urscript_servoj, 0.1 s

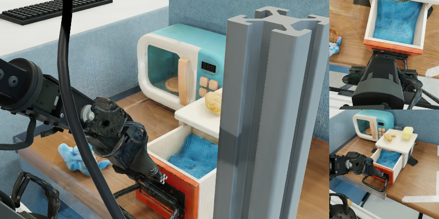R joints 8 -33 74 -13 11 9, 183 17 76, 53 9 -85, 18 -98 1, 0. Camera -95 -305 403, 62 62 -47, 71 -71 0
servoj([0.1346, -0.5734, 1.2956, -0.2355, 0.1844, 0.1597])
rq_move(255)

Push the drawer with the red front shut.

servoj([0.1209, -0.5640, 1.2862, -0.1939, 0.1770, 0.1203])
